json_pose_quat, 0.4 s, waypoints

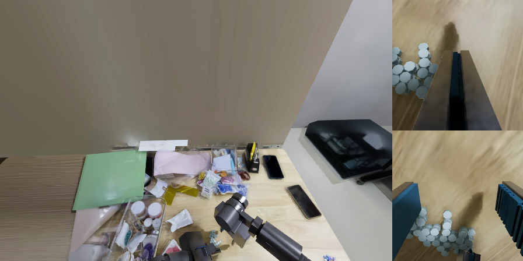R 301 -135 42, 0 -1 -100, -77 -64 1, 55. L 247 -83 30, 27 -66 -70, -93 -37 0, 0. Base. Camera 55 0 843, 75 0 -66, 0 -100 0
{"right": {"position": [0.301, -0.135, 0.042], "rotation": [0.004, 0.905, -0.425, 0.000], "gripper": 0.055}, "left": {"position": [0.247, -0.083, 0.030], "rotation": [0.214, 0.763, -0.519, 0.319], "gripper": 0.000}, "base": [0.000, 0.000, 0.000]}

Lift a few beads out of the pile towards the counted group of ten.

{"right": {"position": [0.295, -0.110, 0.039], "rotation": [0.001, 0.906, -0.423, -0.002], "gripper": 0.056}, "left": {"position": [0.245, -0.083, 0.022]}}
